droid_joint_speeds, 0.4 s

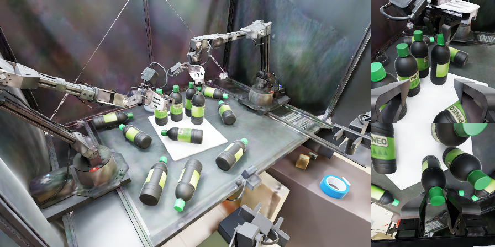R joints -10 17 -13 0 92 22, 70 -53 188, -1 -11 -99, 85 -52 5, 28. L joints 5 -31 65 -25 -18 20, 56 128 214, 20 -92 -32, -98 -22 1, 66. Camera -570 479 604, 66 -47 -59, -58 -82 0

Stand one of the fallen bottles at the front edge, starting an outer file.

[0.17, 0.01, -0.03, 0.02, 0.02, 0.17, 1.00, 0.00, 0.00, 0.00, 0.00, 0.00, 0.00, 0.01]
